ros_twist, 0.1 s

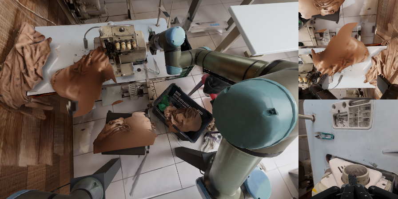R 776 -62 103, 60 23 -77, -78 -3 -62, 0. L 373 412 436, 49 0 -87, 0 100 0, 88. Camera 229 64 702, 29 -12 -95, -15 -99 8

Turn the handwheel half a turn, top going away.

right_twist: {linear: {x: 0.011, y: 0.001, z: -0.005}, angular: {x: 0.00, y: 0.00, z: 0.00}}
right_gripper: {position: 0.000}
left_twist: {linear: {x: 0.000, y: 0.000, z: 0.000}, angular: {x: 0.00, y: 0.00, z: 0.00}}
left_gripper: {position: 0.088}
